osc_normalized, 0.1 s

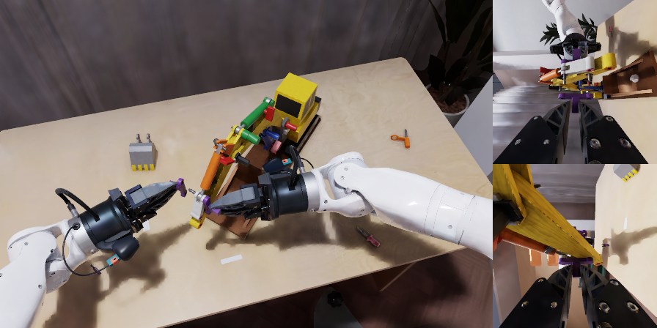R 389 41 188, 7 100 -2, -2 -2 -100, 12. L 455 123 190, 33 -94 2, 1 -1 -100, 11. Camera 84 62 819, 52 -12 -84, -23 -97 0

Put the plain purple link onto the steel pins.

[0.000, 0.000, 0.000, 0.000, 0.000, 0.000, 1.00, -0.007, -0.012, 0.000, -0.007, -0.016, -0.003, 1.00]
